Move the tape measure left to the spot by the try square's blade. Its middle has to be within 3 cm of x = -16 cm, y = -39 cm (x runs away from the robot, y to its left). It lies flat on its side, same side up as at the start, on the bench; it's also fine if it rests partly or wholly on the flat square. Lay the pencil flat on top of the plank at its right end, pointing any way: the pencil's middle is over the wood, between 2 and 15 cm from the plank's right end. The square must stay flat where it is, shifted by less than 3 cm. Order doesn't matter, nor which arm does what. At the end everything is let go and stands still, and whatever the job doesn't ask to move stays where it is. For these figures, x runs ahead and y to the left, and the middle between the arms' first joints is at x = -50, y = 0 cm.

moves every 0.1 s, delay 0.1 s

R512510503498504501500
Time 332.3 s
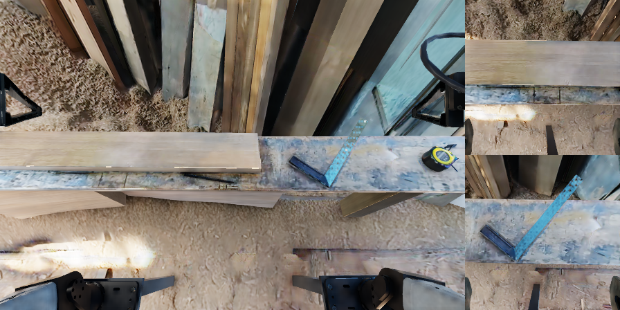C562 R586565304499588547600500502098 L410564305500588548600499500098

R524520506496507502500
R542535510493514504500
R551545513490518505500
R557551514488523507500
R559552514486527508500
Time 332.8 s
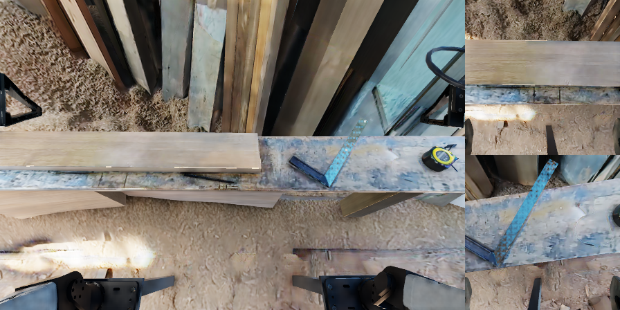C562 R601577307504592539599503484098 L410564305500588548600499500098

R561552514485531508500
R563551514485534508500
R566546516487535505500
R568542517488535504500
R564539516490532503500
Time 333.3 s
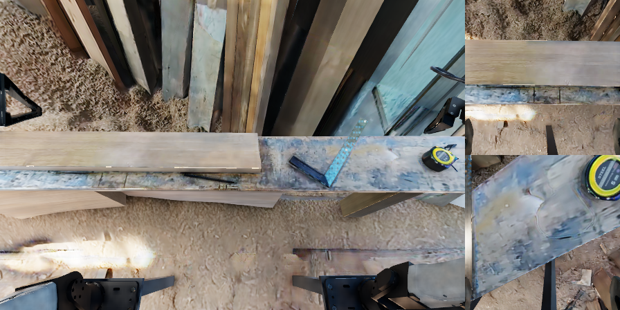C562 R626601313501599514583507445098 L410564305500588548600499500098

R560538514490529502500
R549531510492523501500
R542525510494518500500
R530515507497513499500
R524510506498509498500
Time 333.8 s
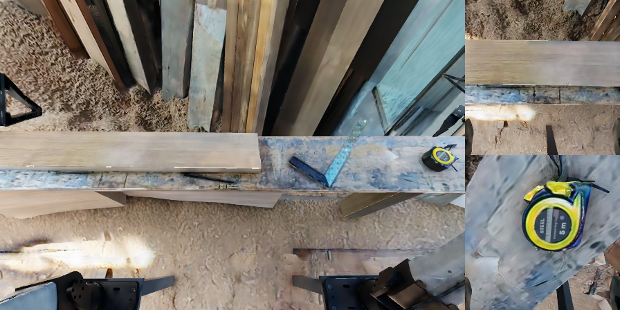C562 R647618318498600500561501421098 L410564305500588548600499500098

R515503503499506498500
R510500502500503498500
R506499500
R506499500
R506499500
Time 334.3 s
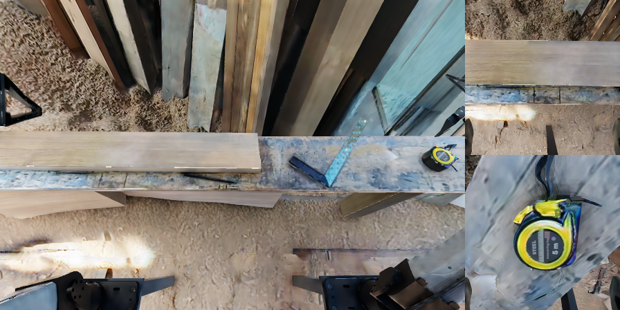C562 R650619319498600499558500419098 L410564305500588548600499500098

R506499500
R505500500
R503501500
hold
hold
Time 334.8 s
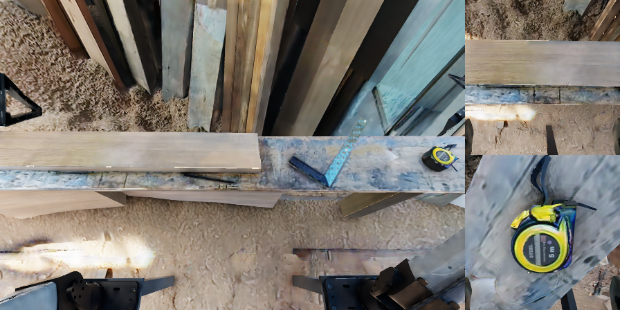C562 R651619319499600499557500418098 L410564305500588548600499500098

hold
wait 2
R500513500500501500500
R500527499
R498539497499502501500
R495541494498502502500
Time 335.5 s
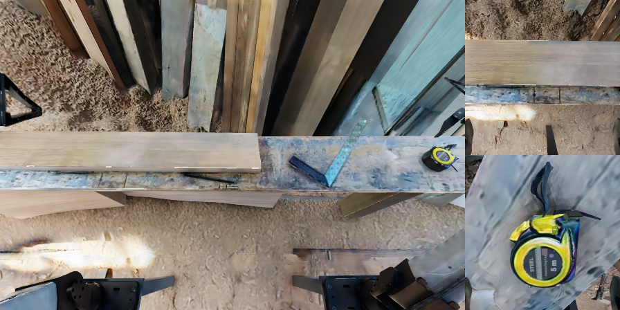C562 R652624320501600500556500417098 L410564305500588548600499500098

R495532494498501502500
R495526494498501502500
R496517495
R497511496
R497508496
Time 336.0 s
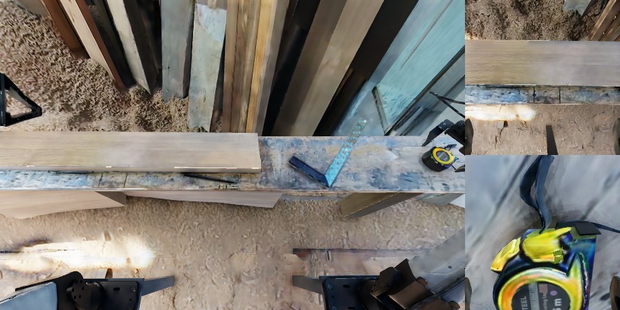C562 R652633319500600500555500417098 L410564305500588548600499500098

R497507497
R497507497
R497507497
R497506497
R498503498
hold
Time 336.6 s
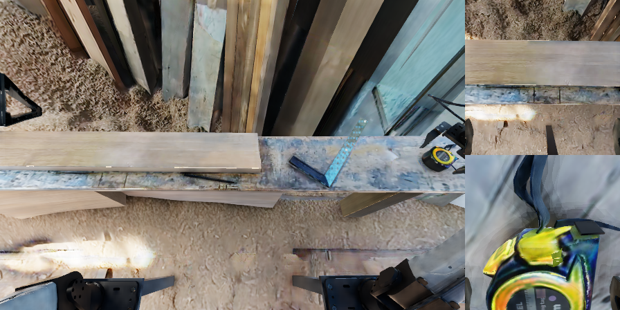C562 R651635318499600498555499417098 L410564305500588548600499500098

hold
hold
R500500500500500500460
R500500501500500500460
R500500501500500500474
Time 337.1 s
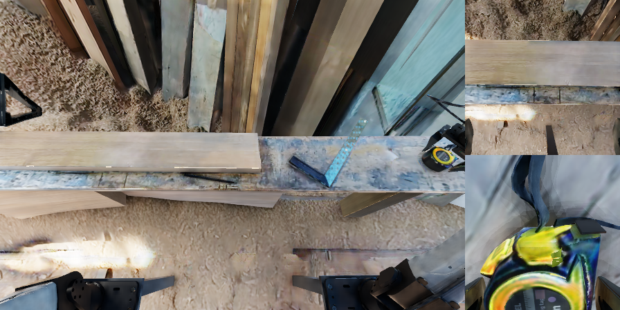C562 R651635318499600498555499417070 L410564305500588548600499500098

R500500501500500500489
R500500501500500500489
R500500501500500500489
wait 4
R496485501
R493470501
R469465502
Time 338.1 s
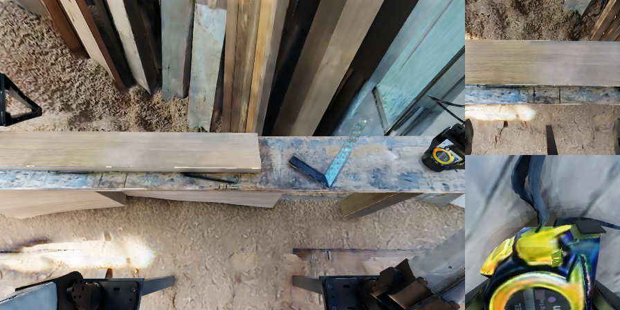C562 R650635317497600496555499416063 L410564305500588548600499500098

R449464508504499497490
R425467508504499496490
R416467511507499495490
R417472507507501496490
R420477503505503497490
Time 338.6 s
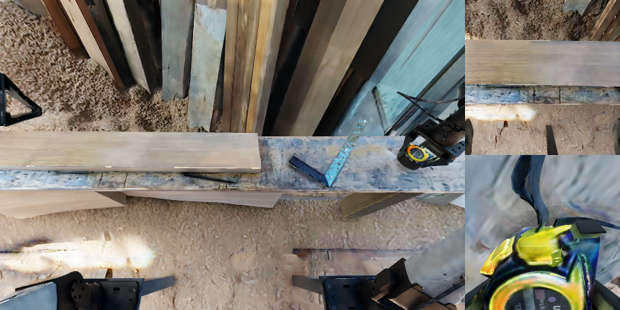C562 R625630318497600494557496418063 L410564305500588548600499500098

R429484502505504498490
R437489503505504498490
R455499502505504498490
R470508502505504499490
R485508500505504499490
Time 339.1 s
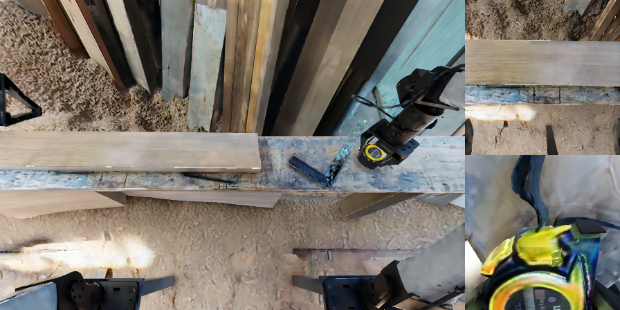C562 R599632319499600494557496418063 L410564305500588548600499500098

R492504499504502500490
R494499500504501500490
R495500500
R495500500
R495500500
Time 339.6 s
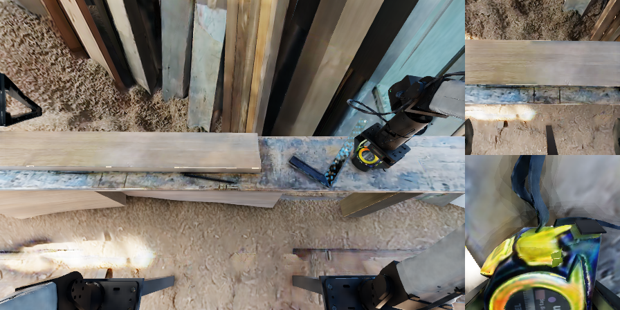C562 R597635318499600496554497416063 L410564305500588548600499500098

R495500500
R495500500
R495500500
R495500500
R495500500
R495500500
R495500500
R495500500
R495500500
R495500500
R495500500
R495500500502499500528
R495500500502499500528
R494499499501498500517
R495497499
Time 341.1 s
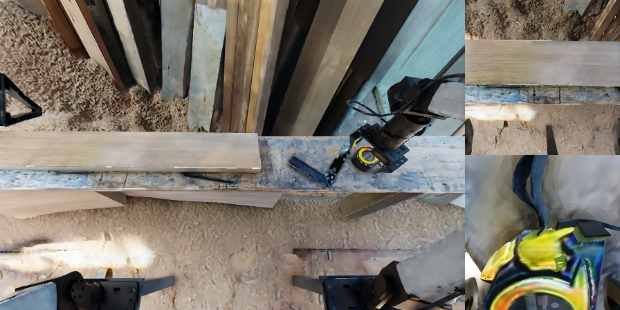C562 R597636318500600497554498416089 L410564305500588548600499500098

R497495501
R499495501
R499483501
R499471501
R489455501502495500500
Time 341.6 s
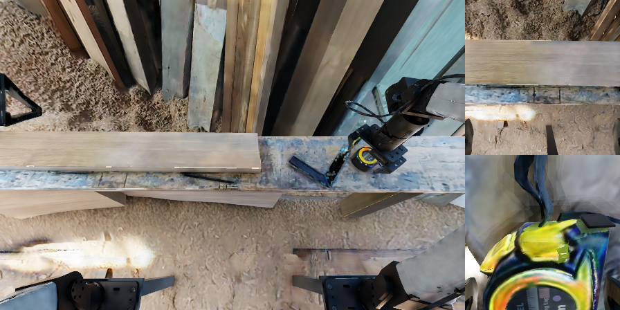C562 R596635317499600496554497416089 L410564305500588548600499500098

R480445506504491500500
R460458506505479500500
R446476503505470500500
R441491496502463500500
R444498490500461500500
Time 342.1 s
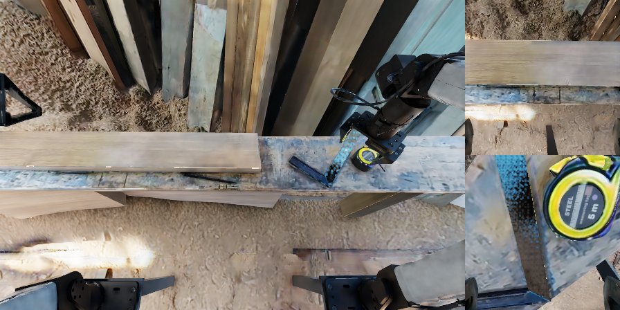C562 R581621317500600499572499431089 L410564305500588548600499500098

R450500489499461500500
R452499490499460500500
R454499491500459500500
R455499491500459500500
R457499492500459500500
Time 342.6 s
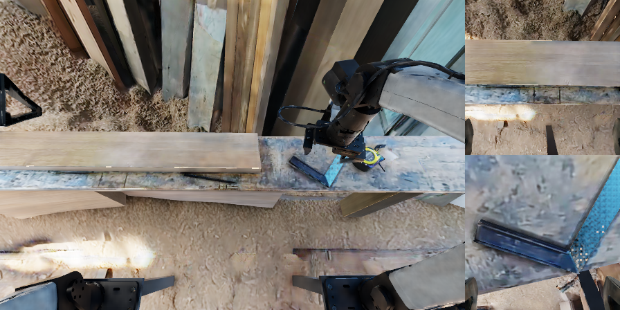C562 R558621313501600498597499477089 L410564305500588548600499500098

R457499493500459500500
R456500495500458500500
R455500498500458500500
R454502499499458500500
R454503498499458499500
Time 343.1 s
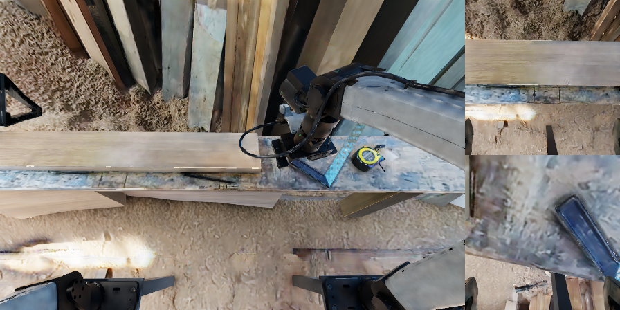C562 R539621309500600500595499530089 L410564305500588548600499500098

R452503497499458499500
R452503496499457499500
R450503496499457499500
R448504495499457499500
R445504495499459499500
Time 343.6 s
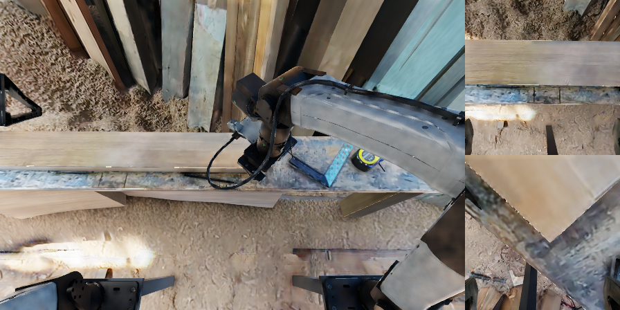C562 R518621307500600501565499576089 L410564305500588548600499500098

R444505495499460499500
R451505496499466499500
R458506497499472499500
R471505499499481499500
R479505500499486499500
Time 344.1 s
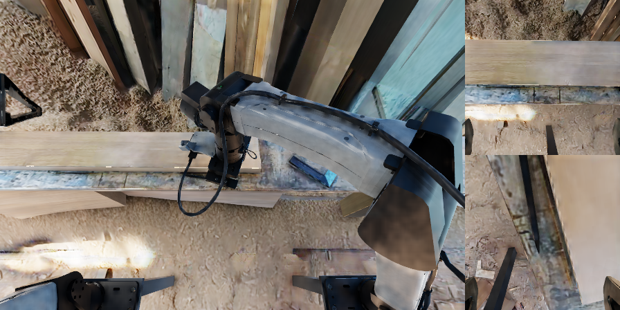C562 R497621304500600501526499596089 L410564305500588548600499500098

R489505501499492498500
R494506502499495498500
R498507502499497498500
R499507502499498498500
R499507502
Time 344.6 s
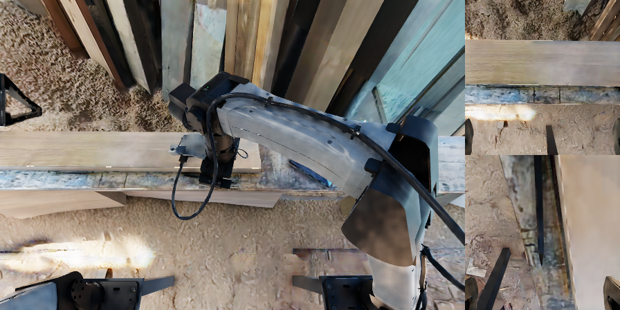C562 R494621303500600501519499598089 L410564305500588548600499500098

R499507502
R499506501
R499503501
hold
hold
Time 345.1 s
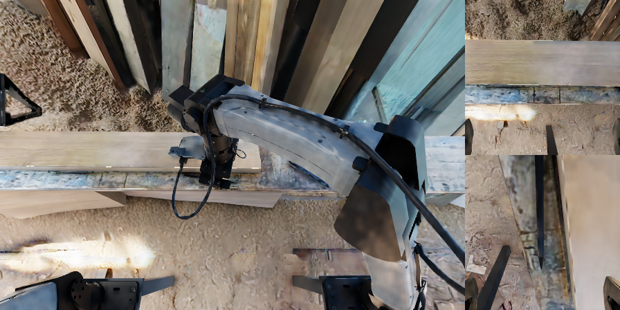C562 R493623304501600500517500598089 L410564305500588548600499500098

hold
hold
hold
R500500500500500500460
R500500500500500500460
R500500500500500500460
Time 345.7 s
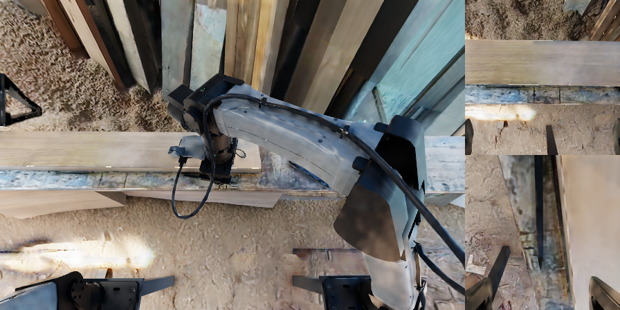C562 R493622304501600500517500599060 L410564305500588548600499500098

R500500500500500500472
R500500500500500500484
hold
hold
hold
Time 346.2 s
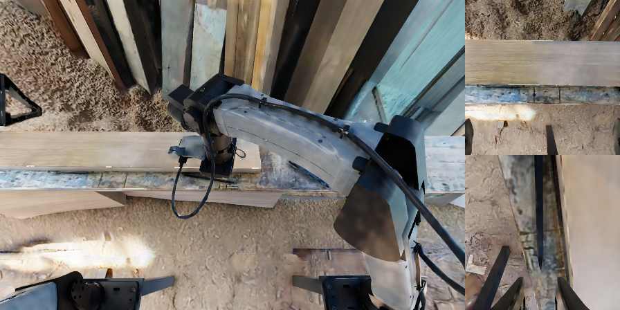C562 R493622304501600500517500599023 L410564305500588548600499500098

hold
R500507499
R500514499501499500500
R501521497502498499500
R504525494502498498500
R504523494502498498500
R505521495503498498500
R505519497502499499500
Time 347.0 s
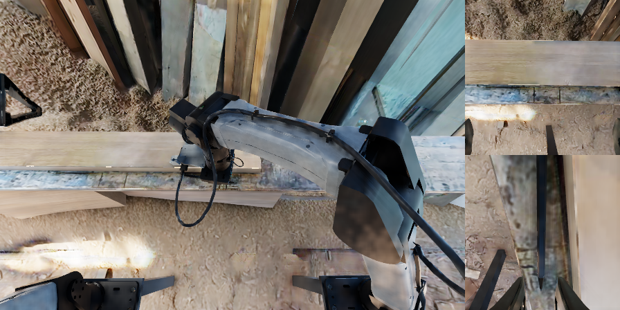C562 R492631303501600503515497599023 L410564305500588548600499500098

R505519497
R504516498
R505516497
R505515497
R506514496
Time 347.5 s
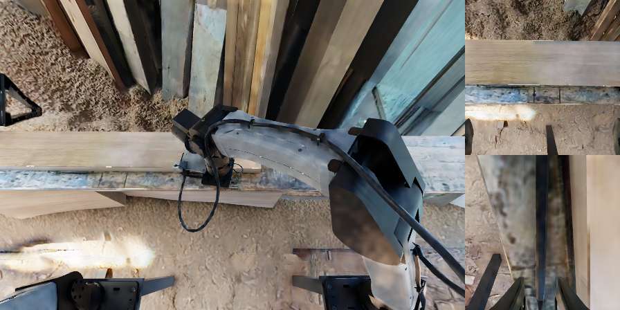C562 R492636303500600505515495599023 L410564305500588548600499500098

R505511497
R505509497
R505508497
R505507497
R505507497
R505507497
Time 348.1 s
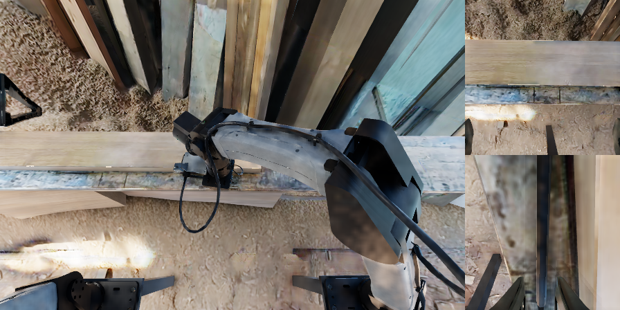C562 R492638303501600504515495599023 L410564305500588548600499500098

R504505498
R502503499
hold
hold
hold
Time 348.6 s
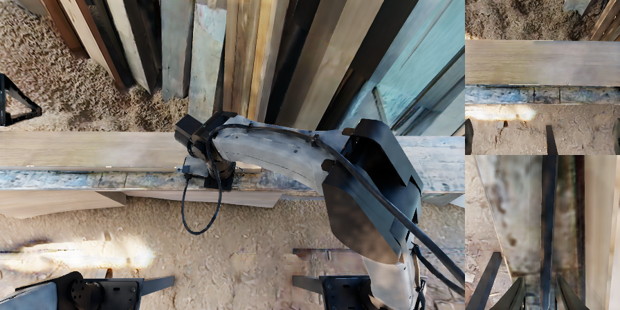C562 R493639303502600504514496599023 L410564305500588548600499500098

hold
R500500500501499500477
R500500500501499500477
R500499499500500499494
R500499499500500500495
R500499500500500500495
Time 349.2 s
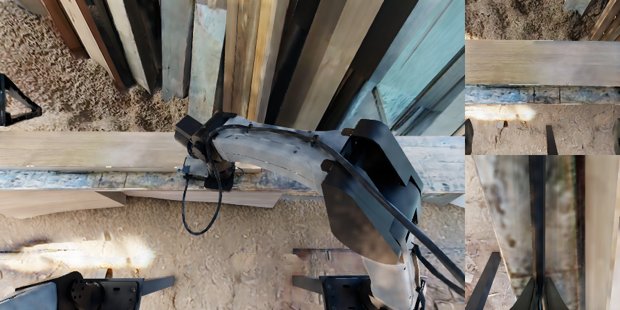C562 R493640303502600505514495599006 L410564305500588548600499500098

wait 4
R500488500
R500476500
R501456507
R499439517502500504495
R508449537502500506495
R519466553502500508495
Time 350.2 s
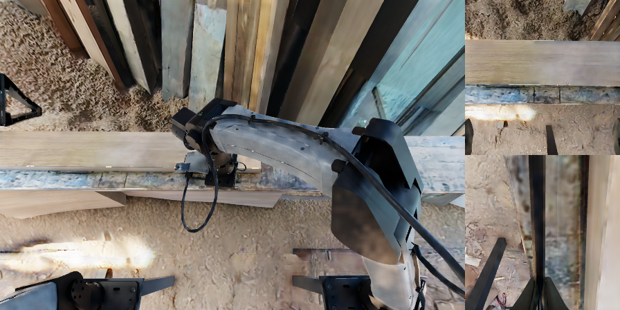C562 R496630302507600500512499599006 L410564305500588548600499500098

R529484557500501506495
R530495551498500504495
R519508536498498503495
R511517524497497503495
R504516513498497503495
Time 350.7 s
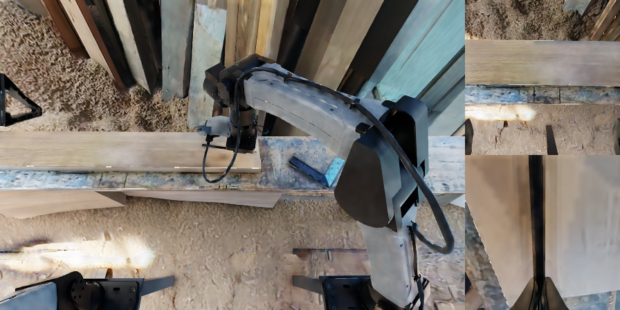C562 R508626321505600501516499599006 L410564305500588548600499500098

R499513509499498504495
R499509506499500503495
R502510503498501502495
R502509503498501502495
R503507502498501502495
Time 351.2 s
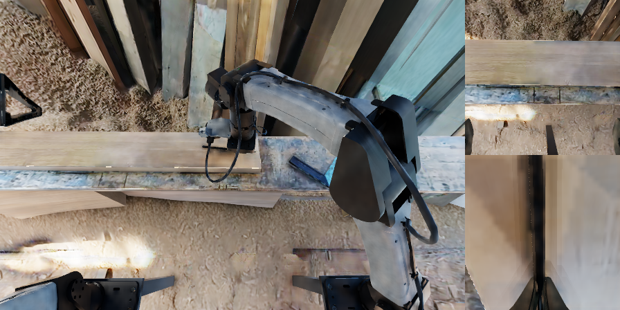C562 R507630323503600501512498599006 L410564305500588548600499500098

R503505502498501502495
R503504503498502502495
R502503503498502502495
R502503503499502502495
R501503503
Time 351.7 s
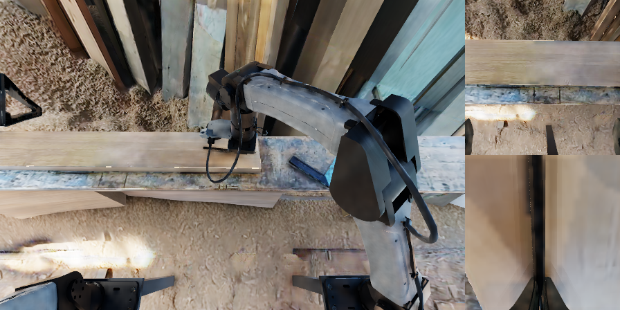C562 R508631323503600500512499599006 L410564305500588548600499500098

R500502501
hold
hold
hold
hold
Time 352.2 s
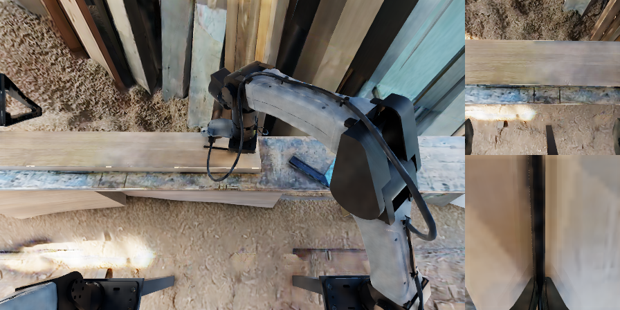C562 R508632324502600500513500599006 L410564305500588548600499500098

hold
R500500500500500500535
R500500500500500500535
R500500500500500500521
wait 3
R501487501
R501475501
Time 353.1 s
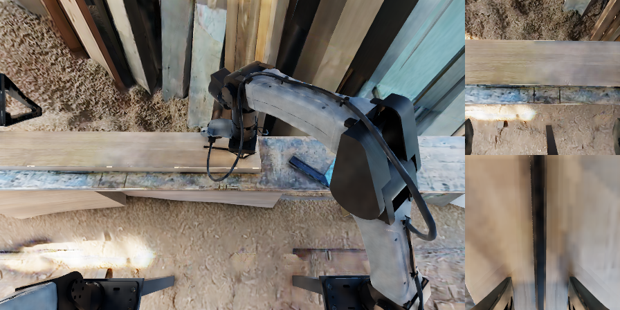C562 R508632323502600499513501599039 L410564305500588548600499500098

R515459499
R529449498503500502500
R549450493503500503500
R560450489505499504500
R556459488505497504500
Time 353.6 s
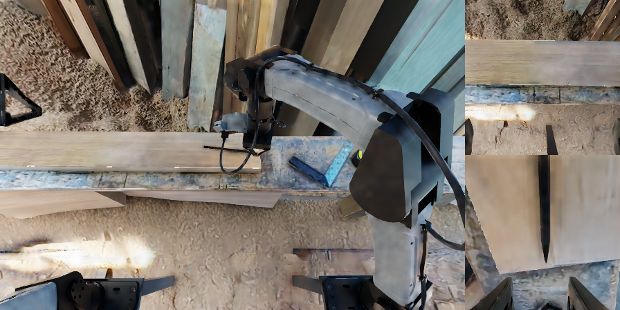C562 R520622321504600495516504599039 L410564305500588548600499500098

R546469489504496503500
R531478491503495502500
R521482492503496502500
R510484496504496502500
R504484498504497502500
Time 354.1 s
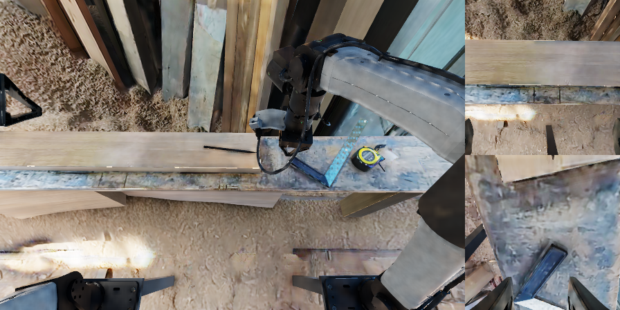C562 R537616317503600495516504599039 L410564305500588548600499500098

R501485499504498502500
R500485499504498502500
R500485499504498502500
R500485499504499502500
R500487499504499502500
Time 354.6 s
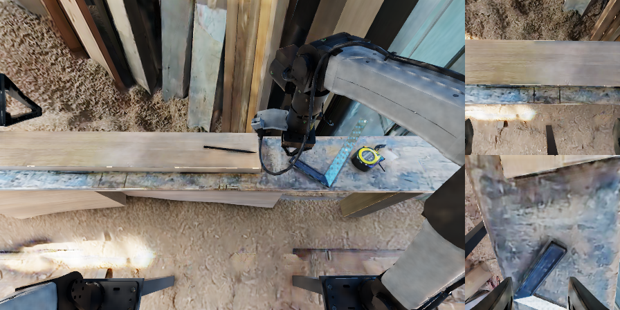C562 R537615317503600496514503599039 L410564305500588548600499500098

R500493499
hold
hold
hold
hold
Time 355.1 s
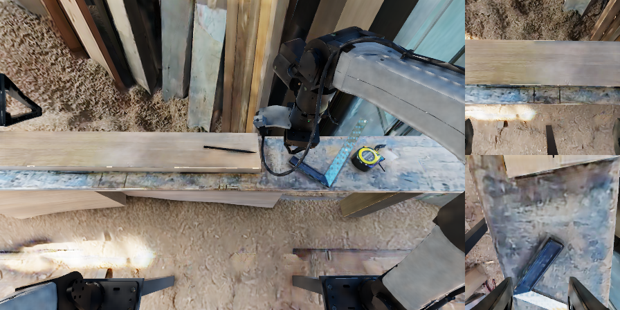C562 R537612316501600499513500599039 L410564305500588548600499500098

hold
hold
hold
hold
hold
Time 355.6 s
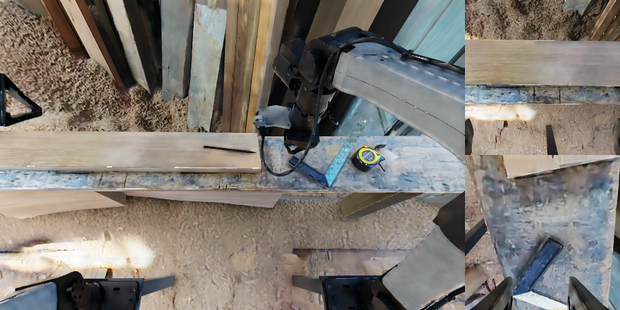C562 R537612316501600500513500599039 L410564305500588548600499500098

hold
hold
hold
hold
hold
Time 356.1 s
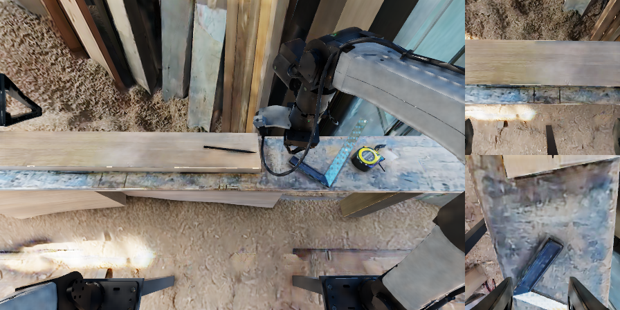C562 R537612316501600500513500599039 L410564305500588548600499500098

done
